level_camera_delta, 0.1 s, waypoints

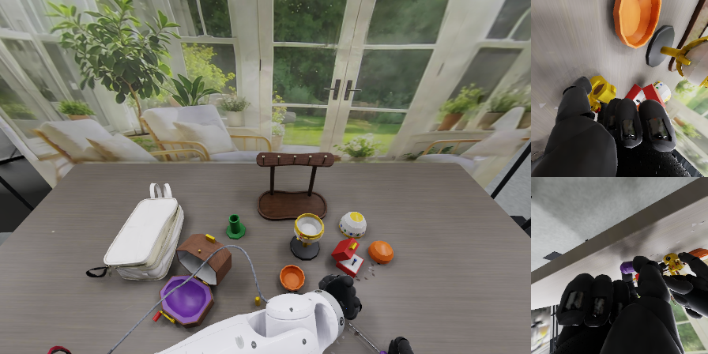R 248 592 91, -46 69 56, -77 0 -64, 14, tips -12 -138 203, -2 -153 194, -10 -118 108, 4 -115 107, 15 -113 96. L 157 599 190, -8 99 11, 82 0 57, 27, tips -15 138 198, -4 162 186, -8 128 111, 4 125 96, 20 119 86. Camera 616, 0 68 73, 100 0 0

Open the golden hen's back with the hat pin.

R493505509500499500486t500500500i500500500 L500501498499486500473t500500500i500500500
